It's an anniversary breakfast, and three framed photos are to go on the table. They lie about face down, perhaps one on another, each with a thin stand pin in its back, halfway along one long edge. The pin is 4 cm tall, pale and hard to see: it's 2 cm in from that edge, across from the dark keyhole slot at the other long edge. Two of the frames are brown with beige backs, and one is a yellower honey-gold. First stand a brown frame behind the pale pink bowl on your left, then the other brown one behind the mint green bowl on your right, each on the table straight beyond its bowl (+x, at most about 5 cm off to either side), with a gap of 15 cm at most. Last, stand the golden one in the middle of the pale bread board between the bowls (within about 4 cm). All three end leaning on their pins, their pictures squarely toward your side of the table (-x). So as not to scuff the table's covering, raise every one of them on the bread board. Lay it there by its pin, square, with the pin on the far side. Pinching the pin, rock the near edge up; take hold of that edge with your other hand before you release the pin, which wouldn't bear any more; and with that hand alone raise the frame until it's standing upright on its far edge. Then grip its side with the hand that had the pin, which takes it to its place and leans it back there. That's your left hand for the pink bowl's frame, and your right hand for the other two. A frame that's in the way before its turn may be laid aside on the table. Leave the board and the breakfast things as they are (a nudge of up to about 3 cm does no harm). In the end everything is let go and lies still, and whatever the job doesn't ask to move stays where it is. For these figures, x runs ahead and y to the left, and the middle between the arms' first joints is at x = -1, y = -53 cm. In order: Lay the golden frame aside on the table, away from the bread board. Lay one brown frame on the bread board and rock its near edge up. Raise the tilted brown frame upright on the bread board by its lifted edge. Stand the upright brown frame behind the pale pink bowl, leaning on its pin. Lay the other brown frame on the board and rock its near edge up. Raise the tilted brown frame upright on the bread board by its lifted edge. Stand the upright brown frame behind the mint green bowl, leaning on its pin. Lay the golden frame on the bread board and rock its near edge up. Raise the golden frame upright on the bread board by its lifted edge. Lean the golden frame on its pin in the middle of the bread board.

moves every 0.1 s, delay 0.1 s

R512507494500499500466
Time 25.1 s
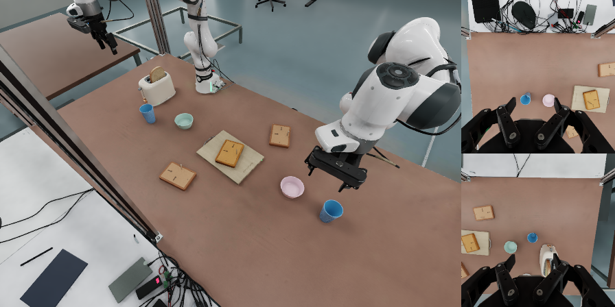C553 R350643519499600501418498557089e437597596 L571646335494600493419499559089e647598432

R524514488500499500466
R530517486500499500468
R537520484499499500483
R542519485
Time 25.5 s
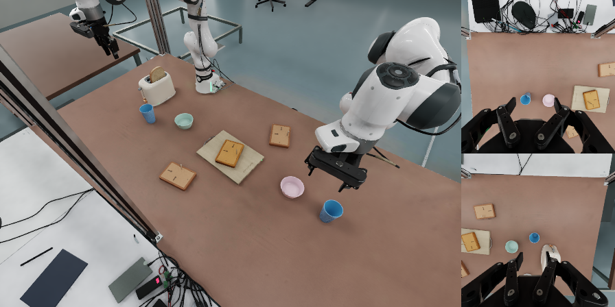C553 R355648515500600502416499555056e438597596 L571646335494600493419499559089e647598432

R540516489
R543516490498500501500
R544517490
R540516491
